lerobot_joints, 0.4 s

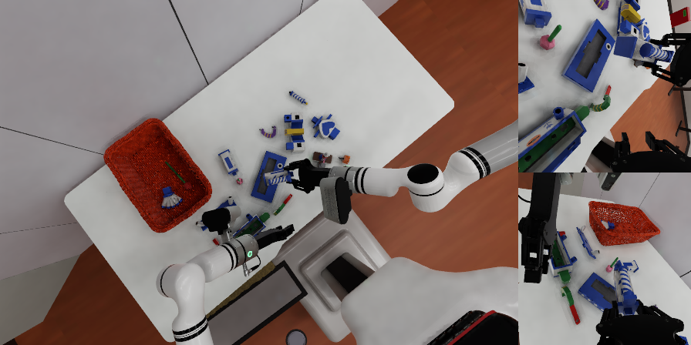R joints 45 87 28 109 17 -46 209, 377 -24 120, 51 46 -73, 85 -38 36, 32. L joints -34 -93 -76 -68 -92 91 181, 270 82 115, -25 -63 -73, -30 -67 68, 33. Camera 381 80 825, 8 -6 -100, -61 -79 0
{"right_j1.pos": 45.4, "right_j2.pos": 86.9, "right_j3.pos": 28.0, "right_j4.pos": 109.3, "right_j5.pos": 17.4, "right_j6.pos": -45.9, "right_j7.pos": 209.2, "right_grip.pos": 51, "left_j1.pos": -34.3, "left_j2.pos": -92.6, "left_j3.pos": -75.8, "left_j4.pos": -68.1, "left_j5.pos": -92.4, "left_j6.pos": 91.1, "left_j7.pos": 181.2, "left_grip.pos": 52}

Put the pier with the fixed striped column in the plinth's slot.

{"right_j1.pos": 50.7, "right_j2.pos": 86.5, "right_j3.pos": 23.8, "right_j4.pos": 108.2, "right_j5.pos": 14.3, "right_j6.pos": -45.9, "right_j7.pos": 199.8, "right_grip.pos": 0, "left_j1.pos": -34.3, "left_j2.pos": -92.6, "left_j3.pos": -75.8, "left_j4.pos": -68.1, "left_j5.pos": -92.4, "left_j6.pos": 91.1, "left_j7.pos": 181.2, "left_grip.pos": 54}
